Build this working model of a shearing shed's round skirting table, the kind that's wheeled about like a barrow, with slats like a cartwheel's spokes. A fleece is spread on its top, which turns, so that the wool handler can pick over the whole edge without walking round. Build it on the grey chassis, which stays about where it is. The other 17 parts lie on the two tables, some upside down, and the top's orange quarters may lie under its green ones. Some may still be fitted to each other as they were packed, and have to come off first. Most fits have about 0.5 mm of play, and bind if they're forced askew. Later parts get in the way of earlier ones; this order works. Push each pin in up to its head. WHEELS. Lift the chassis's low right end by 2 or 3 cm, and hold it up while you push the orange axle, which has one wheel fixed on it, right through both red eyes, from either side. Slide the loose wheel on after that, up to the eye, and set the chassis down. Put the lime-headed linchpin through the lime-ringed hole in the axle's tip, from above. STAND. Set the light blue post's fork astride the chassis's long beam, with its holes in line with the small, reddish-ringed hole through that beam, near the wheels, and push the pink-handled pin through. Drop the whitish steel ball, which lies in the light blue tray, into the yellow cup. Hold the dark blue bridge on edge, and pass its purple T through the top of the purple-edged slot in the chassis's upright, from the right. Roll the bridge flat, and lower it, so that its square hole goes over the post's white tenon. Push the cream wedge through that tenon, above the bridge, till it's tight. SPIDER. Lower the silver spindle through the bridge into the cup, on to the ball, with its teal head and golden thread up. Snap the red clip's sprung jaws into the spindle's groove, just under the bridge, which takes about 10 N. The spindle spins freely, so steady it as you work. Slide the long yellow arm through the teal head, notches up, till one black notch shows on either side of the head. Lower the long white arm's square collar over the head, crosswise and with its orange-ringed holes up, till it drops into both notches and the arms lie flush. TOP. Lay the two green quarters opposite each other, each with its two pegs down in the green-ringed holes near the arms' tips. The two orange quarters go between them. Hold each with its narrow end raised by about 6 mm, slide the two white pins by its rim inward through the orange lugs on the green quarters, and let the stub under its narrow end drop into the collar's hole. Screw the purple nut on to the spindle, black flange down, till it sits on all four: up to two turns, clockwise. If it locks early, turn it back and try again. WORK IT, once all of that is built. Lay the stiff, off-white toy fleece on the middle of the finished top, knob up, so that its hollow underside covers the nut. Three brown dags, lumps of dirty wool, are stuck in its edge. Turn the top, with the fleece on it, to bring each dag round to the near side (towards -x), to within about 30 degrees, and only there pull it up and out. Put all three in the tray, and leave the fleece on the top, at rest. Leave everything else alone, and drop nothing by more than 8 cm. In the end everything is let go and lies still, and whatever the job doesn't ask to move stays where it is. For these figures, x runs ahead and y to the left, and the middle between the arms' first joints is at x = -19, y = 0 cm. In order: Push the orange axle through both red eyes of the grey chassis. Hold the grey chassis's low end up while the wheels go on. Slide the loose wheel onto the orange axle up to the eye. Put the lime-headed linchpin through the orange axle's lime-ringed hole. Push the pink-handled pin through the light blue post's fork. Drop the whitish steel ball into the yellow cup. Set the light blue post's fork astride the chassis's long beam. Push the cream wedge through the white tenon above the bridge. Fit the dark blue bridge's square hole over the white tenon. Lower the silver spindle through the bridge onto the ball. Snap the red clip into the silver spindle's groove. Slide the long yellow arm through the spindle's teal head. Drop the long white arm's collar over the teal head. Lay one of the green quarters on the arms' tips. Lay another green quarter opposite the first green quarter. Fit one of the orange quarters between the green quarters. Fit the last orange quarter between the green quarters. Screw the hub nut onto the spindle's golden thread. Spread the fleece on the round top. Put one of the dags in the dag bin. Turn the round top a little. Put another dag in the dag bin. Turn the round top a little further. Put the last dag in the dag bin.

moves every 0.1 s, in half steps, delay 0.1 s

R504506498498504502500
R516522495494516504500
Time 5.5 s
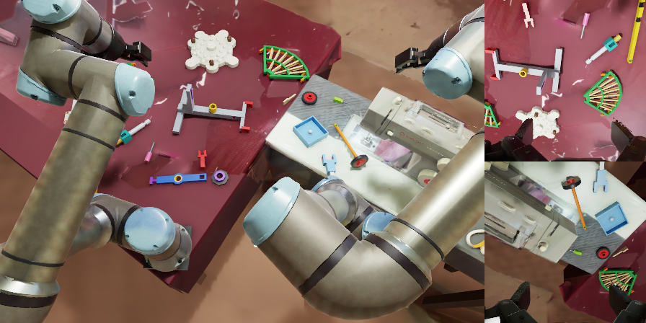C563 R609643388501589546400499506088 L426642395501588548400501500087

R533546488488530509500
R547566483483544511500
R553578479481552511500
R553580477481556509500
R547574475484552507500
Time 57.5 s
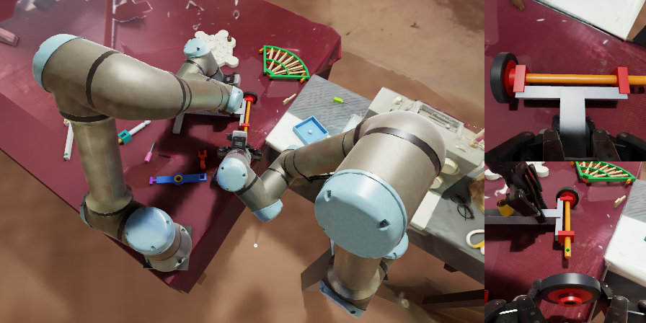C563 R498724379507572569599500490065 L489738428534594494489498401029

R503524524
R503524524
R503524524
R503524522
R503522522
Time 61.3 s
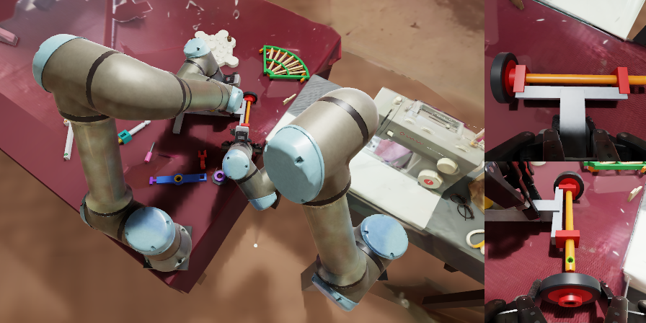C563 R500740394507572569599500490065 L489738428534594494489498401029

R500502504
R500502504
R500502504
R502500506
R502500506
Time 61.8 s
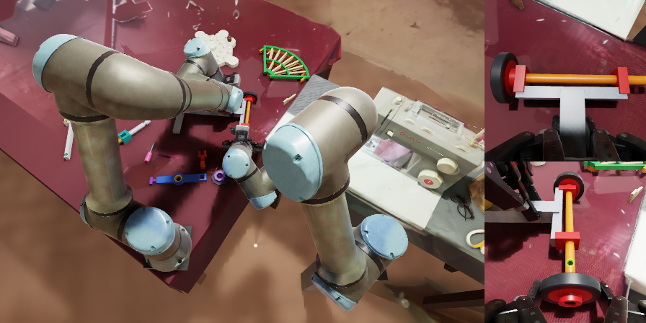C563 R500740395507572569599500490065 L489738428534594494489498401029

hold
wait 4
R500502502
R500502504
R500502506
R500500504
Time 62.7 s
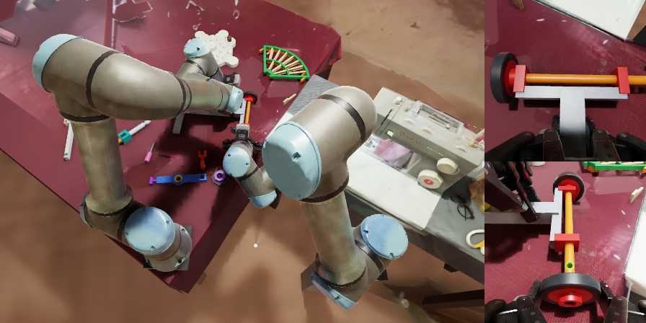C563 R500740396507572569599500490065 L489738428534594494489498401029

R500500504
R500500504
R500500506
R500500506
R500500506
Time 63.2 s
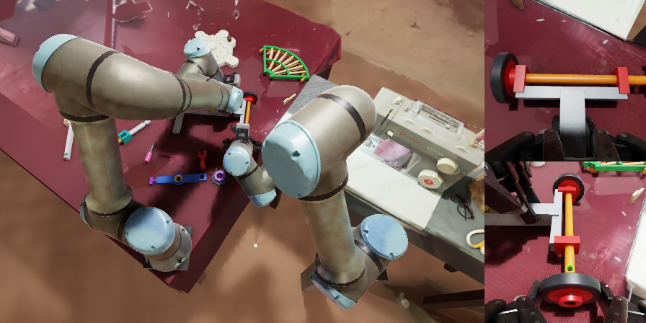C563 R500740397507572569599500490065 L489738428534594494489498401029

hold
R500500504
R500500504
R500500504
R500500504
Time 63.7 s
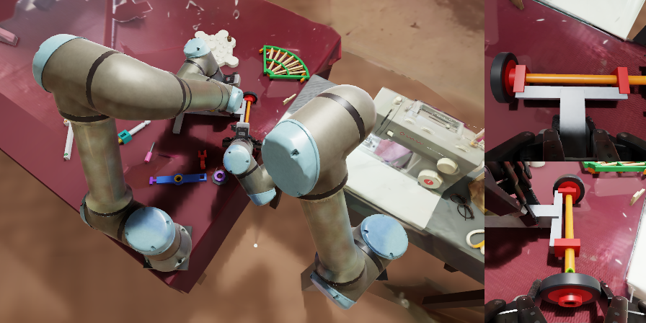C563 R500740398507572569599500490065 L489738428534594494489498401029

hold
hold
hold
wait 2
R500500502
R500500504
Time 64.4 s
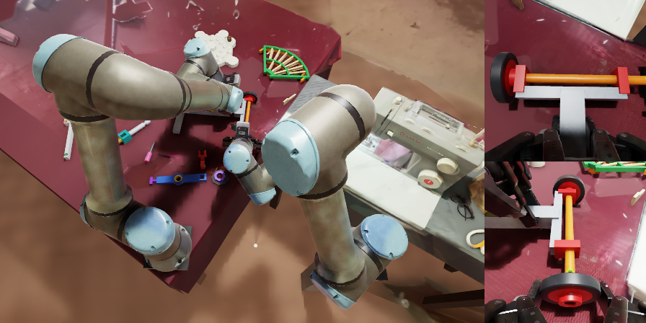C563 R500740399507572569599500490065 L489738428534594494489498401029

R503500510
R503500514
R503500516
R501500516
R501500512
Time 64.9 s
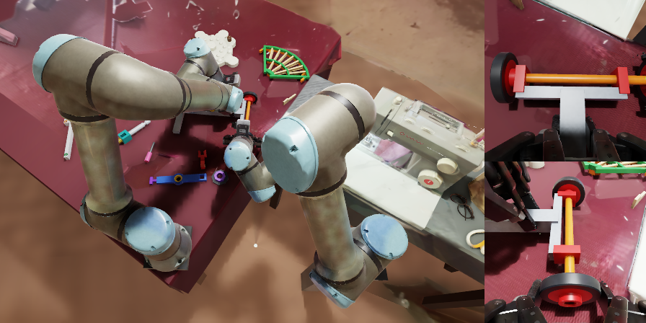C563 R501740401507572569599500490065 L489738428534594494489498401029

R501500512
R503500510
R503500512
R501500510
R501500510
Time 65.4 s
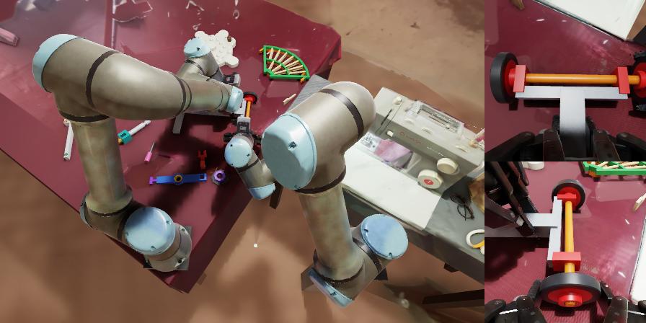C563 R501740404507572569599500490065 L489738428534594494489498401029

R500500508
R502500506
R500500506
R502500506
R500500504
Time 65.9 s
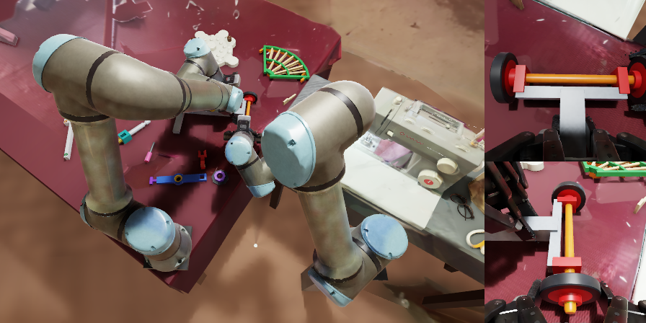C563 R501740406507572569599500490065 L489738428534594494489498401029

R502500504
R500500504
R500500506
R500500506
R500500504
